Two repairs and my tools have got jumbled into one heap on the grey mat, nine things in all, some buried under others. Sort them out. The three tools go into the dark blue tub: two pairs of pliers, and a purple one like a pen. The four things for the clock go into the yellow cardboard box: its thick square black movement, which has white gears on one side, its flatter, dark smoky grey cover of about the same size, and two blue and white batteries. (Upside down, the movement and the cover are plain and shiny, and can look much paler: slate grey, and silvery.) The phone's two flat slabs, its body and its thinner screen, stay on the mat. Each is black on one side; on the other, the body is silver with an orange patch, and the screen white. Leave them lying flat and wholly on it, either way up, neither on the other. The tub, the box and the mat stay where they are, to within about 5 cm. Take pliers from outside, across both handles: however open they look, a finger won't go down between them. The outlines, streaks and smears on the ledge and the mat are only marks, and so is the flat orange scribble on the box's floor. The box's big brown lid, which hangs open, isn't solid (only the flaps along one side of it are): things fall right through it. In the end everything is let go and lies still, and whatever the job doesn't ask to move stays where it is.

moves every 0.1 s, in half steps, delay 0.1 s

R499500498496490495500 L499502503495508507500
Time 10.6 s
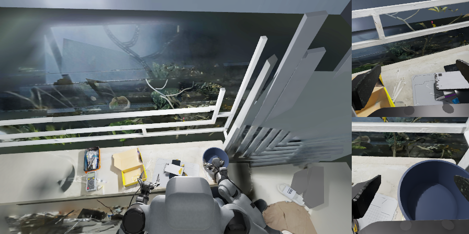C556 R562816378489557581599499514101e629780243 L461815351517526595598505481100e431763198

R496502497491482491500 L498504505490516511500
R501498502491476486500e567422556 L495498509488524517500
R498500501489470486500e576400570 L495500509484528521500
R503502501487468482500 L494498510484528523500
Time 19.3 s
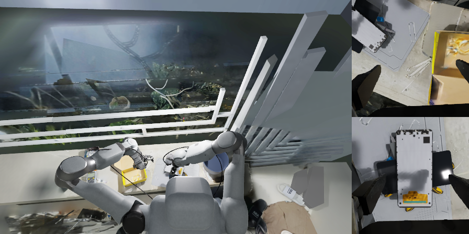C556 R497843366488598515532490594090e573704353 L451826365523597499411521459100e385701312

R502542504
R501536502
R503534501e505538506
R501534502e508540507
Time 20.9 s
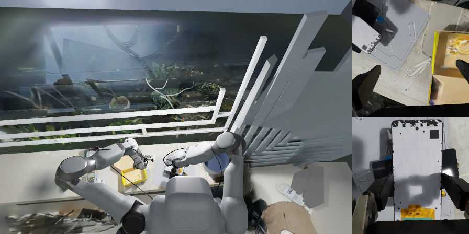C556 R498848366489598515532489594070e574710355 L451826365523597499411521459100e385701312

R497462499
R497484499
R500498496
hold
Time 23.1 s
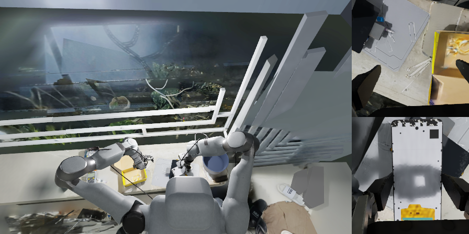C556 R515840362480598492454498589070e585698349 L451826365523597499411521459100e385701312

R534502501496464502490e527520500
R528502498495464503490
R528504498496464502490
R530506499496464502490e514518502
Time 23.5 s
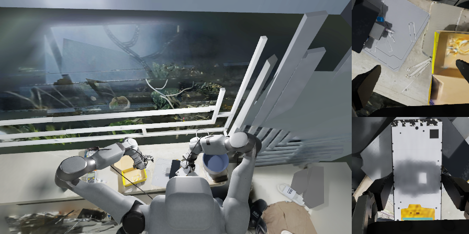C556 R521840361482597484434500575070e588700349 L451826365523597499411521459100e385701312

R532506498496464502490e519524502
R528504498495464503490
R525504497496462502490
R529506500496464502490
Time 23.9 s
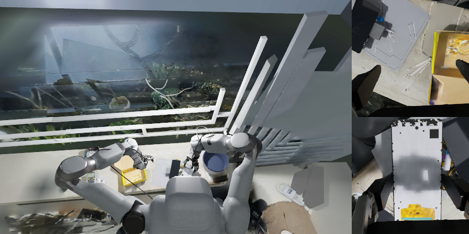C556 R527841360486596477416500554070e589703349 L451826365523597499411521459100e385701312

R527508496496464500490e512528506
R526512499496464500490e514536506
R512512497495466504490
R513514498496468502490
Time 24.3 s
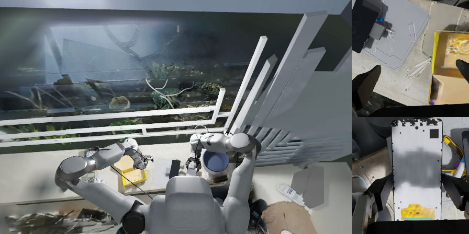C556 R533842360493595470403501526070e590708350 L451826365523597499411521459100e385701312

R515528499498482501490
R519544498e523552502
R516556497e526564503
R504560494
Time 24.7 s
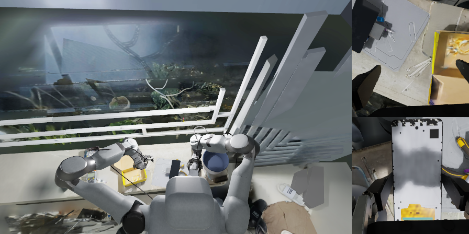C556 R537846360496595469401500514070e591712351 L451826365523597499411521459100e385701312

R496536497
R498532501
R500536504e504540503
R502538499e507546501
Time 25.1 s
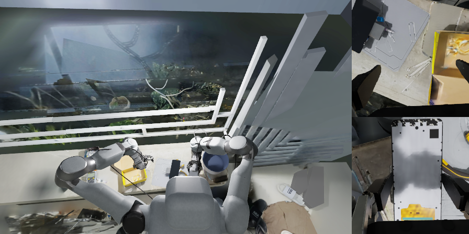C556 R537856360495595469401500515070e592721352 L451826365523597499411521459100e385701312

R499524498
R498518501
R501520502
R500520500
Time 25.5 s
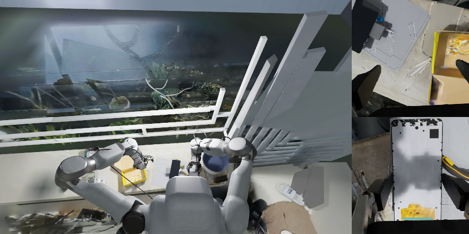C556 R537860359495595469401500515070e593726352 L451826365523597499411521459100e385701312

R500520500e505528497
R501518502e507530497
R500518500
R500516500
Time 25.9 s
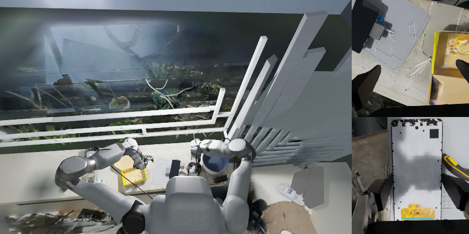C556 R537863359495595469401500515070e593730352 L451826365523597499411521459100e385701312

R502512499
R500506500
R501504502
hold
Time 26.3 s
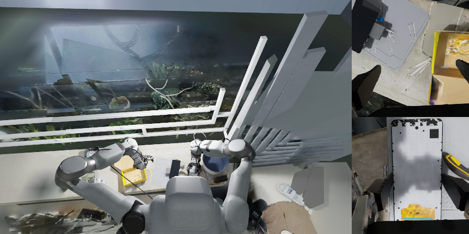C556 R537865359495595469401500515070e593731352 L451826365523597499411521459100e385701312

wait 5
R500500500500498500514
R500500500500498500512
R500500500500500500510
hold
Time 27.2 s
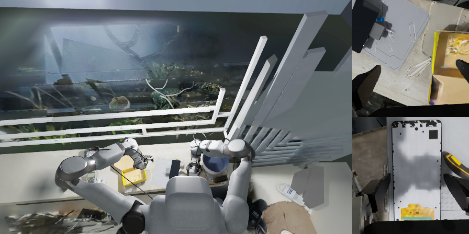C556 R537865360495595469401500514079e593731352 L451826365523597499411521459100e385701312

R500470500 L522508500503508501500
R500440500 L546514502505516502500
R500444504e524476491 L543512497503514501500
R497444504e526480490 L536510496503512501495
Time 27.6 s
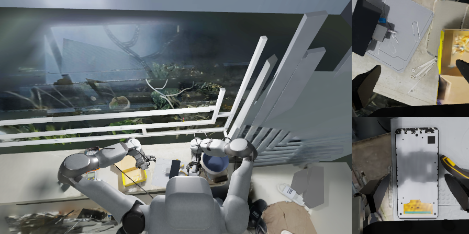C556 R537859360495595469401500515080e595727351 L455828365523597500409521465100e388700316

R498436496 L538512500504514503495
R496422500 L547512497503516501500
R497446504 L532508498502510499500
R510450502504502503500 L533512500503512501500
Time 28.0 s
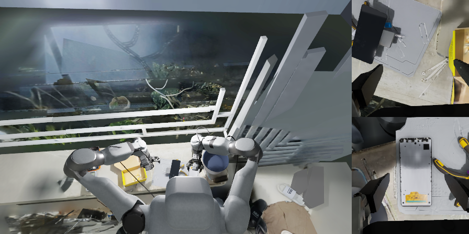C556 R537848359495595468401500515080e599722349 L462830366522598501406521473096e392700322

R521440499506506504500 L545514501505516502500
R521438503508508503500 L547512500504516500500
R529446500515514508500e580478446 L552516497504518500500
R544452499521522512500e610484416 L563520501505522502500
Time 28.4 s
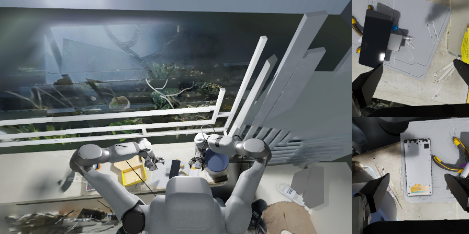C556 R540838360492596472402498519080e606715345 L469832366521598502404521482096e397700328

R545456496520522515500 L573522500506526504493
R535462494519516511500 L574522502508526503493
R533470495516514510500 L570520502505522502495
R519480493510508506500 L544514499503514501500
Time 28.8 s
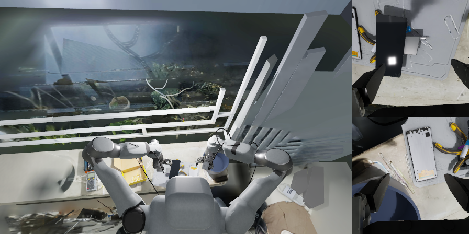C556 R550829361481598490407485534080e627712327 L483837367519598503402519501090e408702339

R511488495506506504500 L535510503504512500500
R508488498505504502500 L537510502504512500500
R513490498505504502500 L540510501503512501500
R509490500504502503500 L531508500503510501500
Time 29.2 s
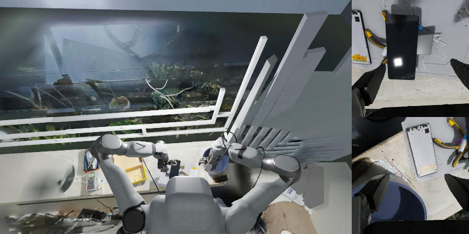C556 R553827360478597496409481537080e633712320 L491839367519598504402518510089e415703345

R506492499504502503500 L525506501503508501500
R504494500 L520506499503506501500
R504496498503502501500 L518506500502506499500
R504494500 L515504499500506500500
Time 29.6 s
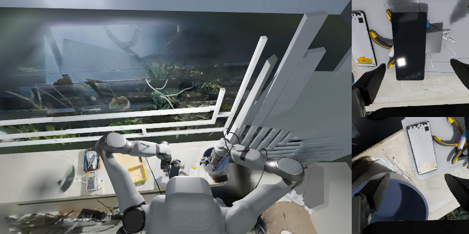C556 R555826360476597498410479538080e635713317 L495840367518598505403517515089e419704347

R504494500503502501500 L518504500500506500500
R504494500 L518504500503506501500
R502496499501502502500 L511504499
L505502497
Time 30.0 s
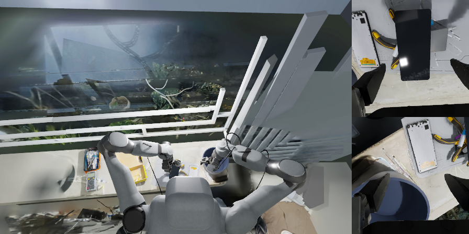C556 R556825361476597500411478539080e636713315 L498841368518598505403517519089e422705349

hold
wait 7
L506518508497502499500
L510536517
L510542520
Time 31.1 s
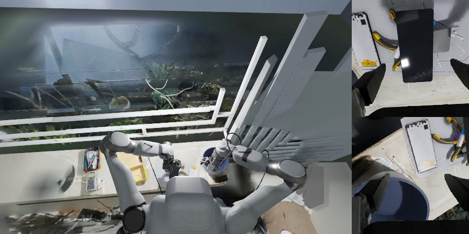C556 R556825361475597500411477540080e637713314 L499843368519598504404517521089e424706350

L508540516499500498500
L505536511
L501532506
L501530502
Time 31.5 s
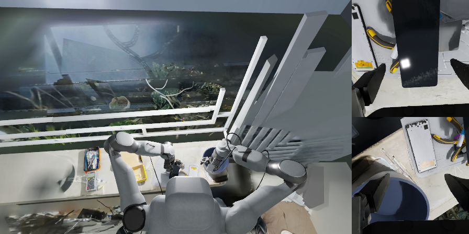C556 R556825361475597500411477540080e637713314 L501850371520598504404518521089e427712353

L501530502
L499520503500500500483
L497510504500500500483
L497502504500500500460
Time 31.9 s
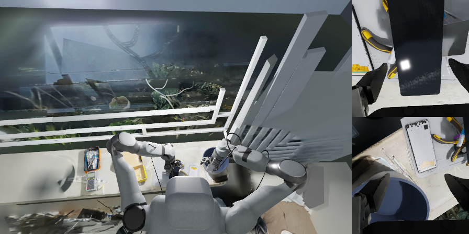C556 R556825361475597500411477540080e637713314 L502855371520598504404518521085e428715354

L498502501500500500460
L498502501500498500460
L498502501500498500460
L496488500500500500460
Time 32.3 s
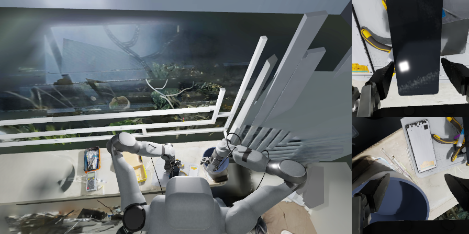C556 R556825361475597500411477540080e637713314 L502855371520598504404518521067e428715354

L496472500
L496452502
L500440504
L503436505
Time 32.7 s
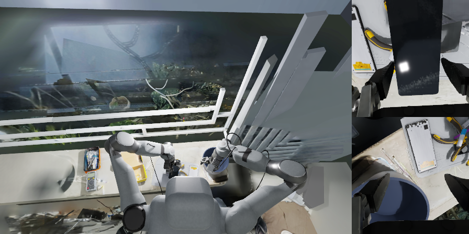C556 R556825361475597500411477540080e637713314 L501851370519598503404518521067e427712353

L502438504
L502462504
L502484504
L500496500
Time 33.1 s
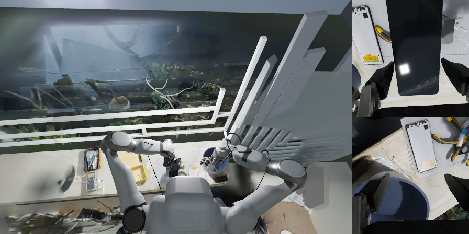C556 R556825361475597500411477540080e637713314 L501841371520598504404518521067e424705350

L500496500
L501496502
L501496502
hold
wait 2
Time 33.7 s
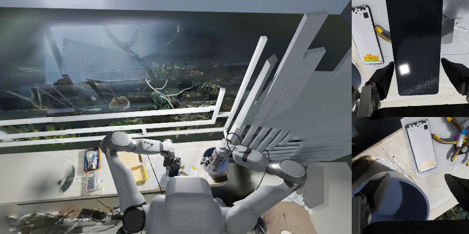C556 R556825361475597500411477540080e637713314 L501840371520598504404518521067e424705350

hold
L474502501498498505490
L449504505496498511490
L433508508497496512490
L430508512497496512490
L428508508497496512490
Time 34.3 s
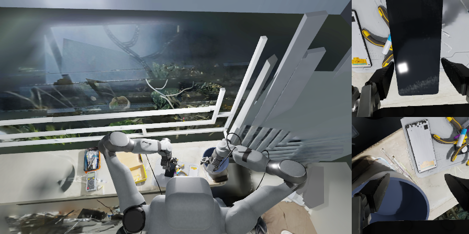C556 R556825361475597500411477540080e637713314 L493841371514599502403514520067e423704349

L429506510497496512490
L431510509497496512490
L430514512498496514490
L442530508499496512490
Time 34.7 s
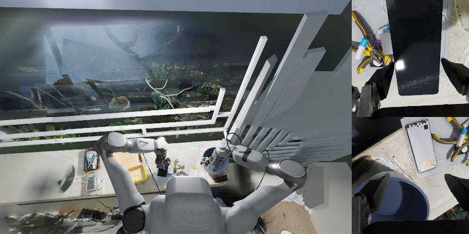C556 R556825361475597500411477540080e637713314 L478842372505600499402505517067e420703347

L456544506499498507490
L475558499
L486562498
L495558498
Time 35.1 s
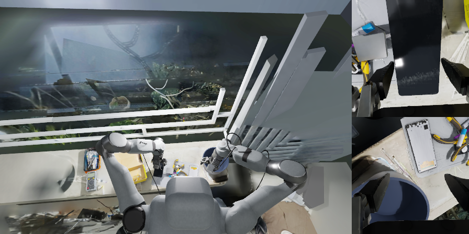C556 R556825361475597500411477540080e637713314 L471849374501600499401501516067e420706348

L496550497
L498540496
L498524496
L499522498
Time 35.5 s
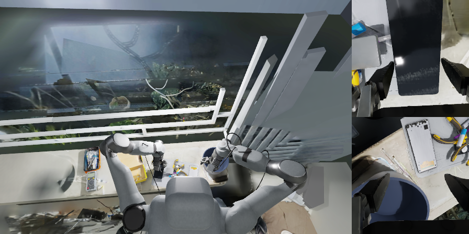C556 R556825361475597500411477540080e637713314 L471859373500600499401501516067e422713351

L498522501
L497522499
L497520499
L499520498
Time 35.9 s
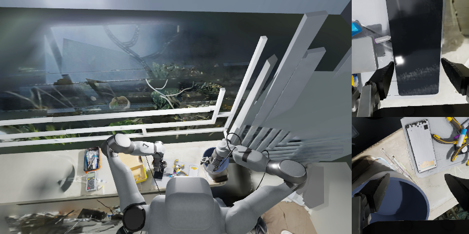C556 R556825361475597500411477540080e637713314 L471862374501600499401501516067e422715352

L499520498
L499520498
L497514499
L499508498
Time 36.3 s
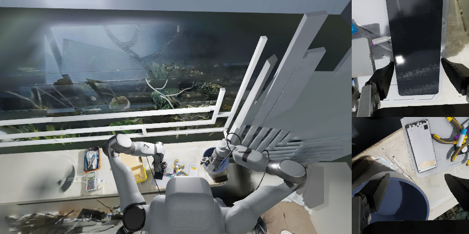C556 R556825361475597500411477540080e637713314 L471865373500600499401501516067e423718352

hold
hold
hold
hold
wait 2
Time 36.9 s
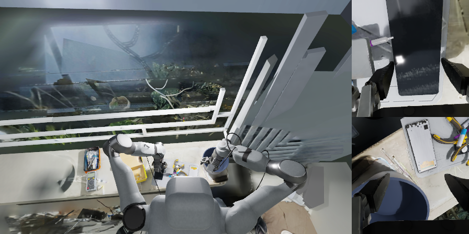C556 R556825361475597500411477540080e637713314 L471866373500600499401501516067e424718353

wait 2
L498500501500500500514
L498500501500500500512
L500498500500500500510
hold
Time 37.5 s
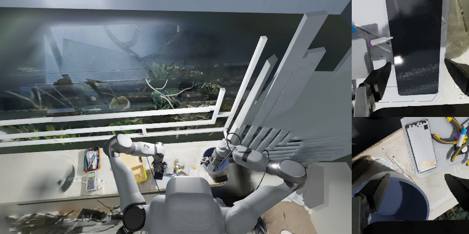C556 R556825361475597500411477540080e637713314 L471866373500600499401500516076e423718352

L499470498
L499440498
L506412504
L516398501
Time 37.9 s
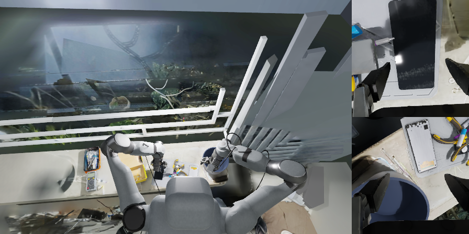C556 R556825361475597500411477540080e637713314 L470859373500600498401500516078e422713351

L537418498504512498492
L550442494505524497492
L558466483504528498486
L561476484504528498490
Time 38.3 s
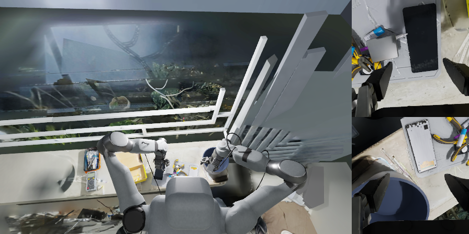C556 R556825361475597500411477540080e637713314 L477845372501600500403500525070e423703349

L567482483504530498484
L572482483505530496489
L551486486503520496493
L547492486503520496487
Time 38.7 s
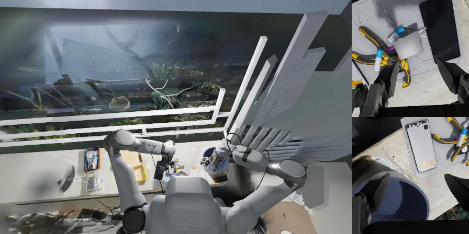C556 R556825361475597500411477540080e637713314 L489842369502600503410501544054e430701351

L552496488504524498488
L558496481502522499492
L534498488502512499500
L525502492502510499488
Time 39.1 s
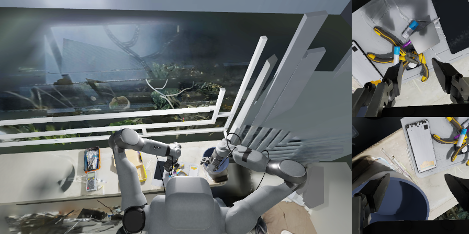C556 R556825361475597500411477540080e637713314 L498841367504600504417501556042e435701353

L525506492502512499488
L529504491501512497492e506520508
L523504493499510498500e498520505
L520502495499506498500
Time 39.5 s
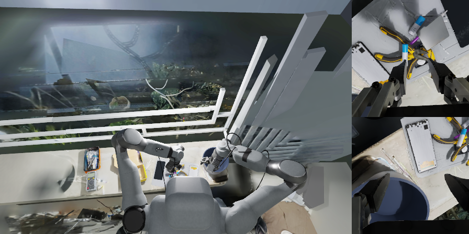C556 R556825361475597500411477540080e637713314 L503842365505600505422501562031e438703354

L517502498502506499500
L516502497502506499500
L517502494502506499500
L516502497502506499500
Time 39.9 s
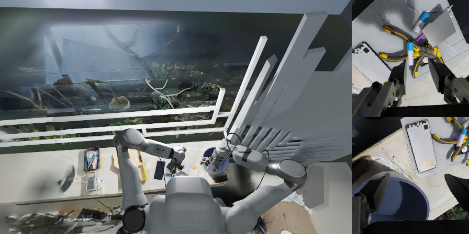C556 R556825361475597500411477540080e637713314 L506842364505600505424501565031e439705355

L510500497e495516503
L505500497e490514503
hold
hold
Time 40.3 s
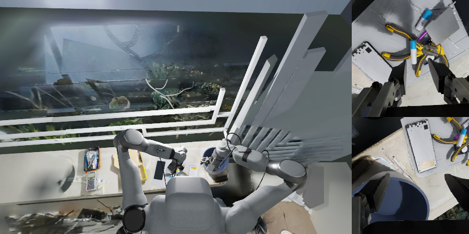C556 R556825361475597500411477540080e637713314 L507843364506600506426500567031e439707356

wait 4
L502508499506500508500
L504518498512500516500
L510528493518502523500
L506532495519502526500e567558519
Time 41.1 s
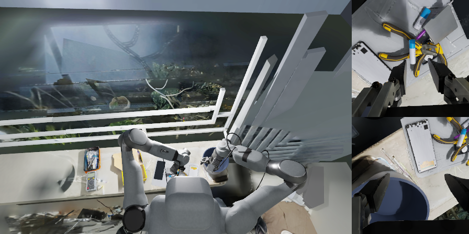C556 R555825361475597500411477540080e637713314 L508844364498599513426490566031e446709357

L505528493516502523500e544572517
L511526490511500514500
L509528496505500506500
L504532498e489560505
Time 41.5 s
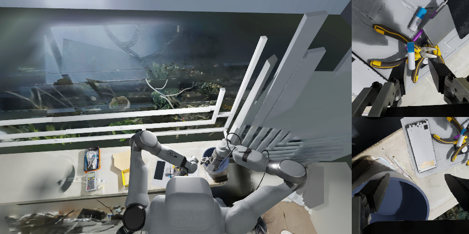C556 R556825361475597500411477540080e637713314 L509849364484596523429473565031e456718360

L496534506e470572503
L497536499
L500522500500500500488
L500508500500500500488e484530499
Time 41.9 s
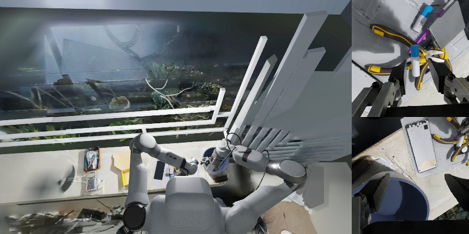C556 R556825361475597500411477540080e637713314 L509856364484596524429472565029e453729360

L500502500500500500472e481530498
L503504496499498498478
L503502501500500500488
L501500502500500500489
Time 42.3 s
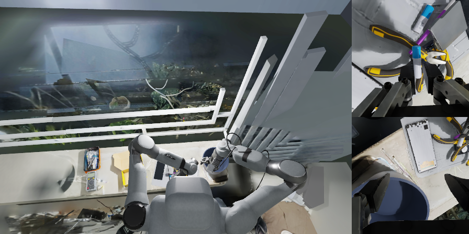C556 R556825361475597500411477540080e637713314 L508856364483596524429472565012e451732360

L502486499500500500489
L503472496
L504452500
L503442501
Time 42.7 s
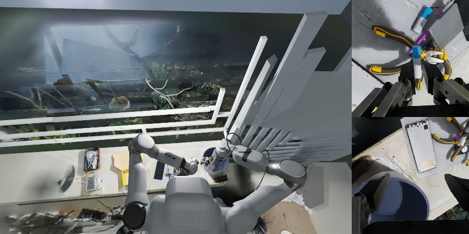C556 R556825361475597500411477540080e637713314 L509854364483596523429472564012e451731360

L502438504
L504440503
L502464504
L502486504
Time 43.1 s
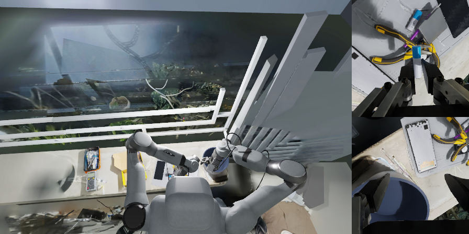C556 R556825361475597500411477540080e637713314 L509843363483596523429472564012e449723360

hold
hold
hold
hold
hold
